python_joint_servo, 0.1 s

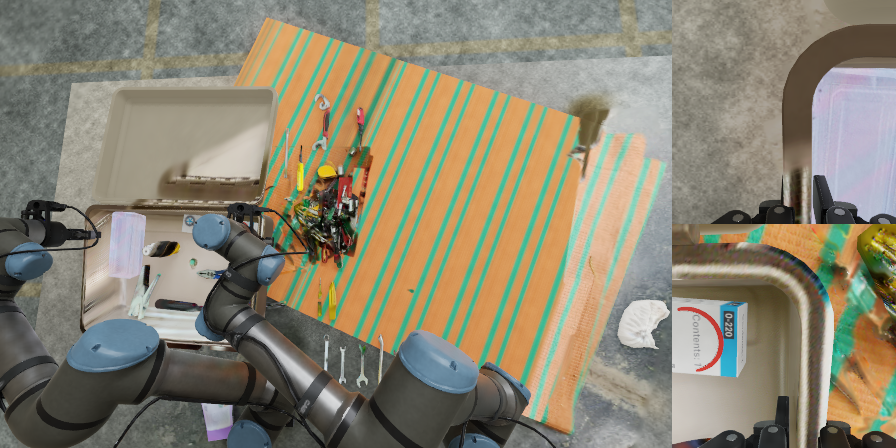R joints -32 -133 -61 -75 91 60, 517 307 128, 1 0 -100, -4 -100 0, 16. L joints -32 -134 -59 -74 87 60, 541 873 131, 9 0 -100, -3 -100 0, 16. Camera 461 -1 981, 13 8 -99, 1 -100 -8
right.servo_j([-0.555, -2.318, -1.070, -1.316, 1.594, 1.054])
right.gripper.move(0.016)
left.servo_j([-0.554, -2.342, -1.037, -1.290, 1.526, 1.045])
left.gripper.move(0.016)

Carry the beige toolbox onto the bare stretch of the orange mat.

right.servo_j([-0.555, -2.312, -1.059, -1.333, 1.594, 1.053])
right.gripper.move(0.000)
left.servo_j([-0.555, -2.335, -1.027, -1.306, 1.526, 1.044])
left.gripper.move(0.000)
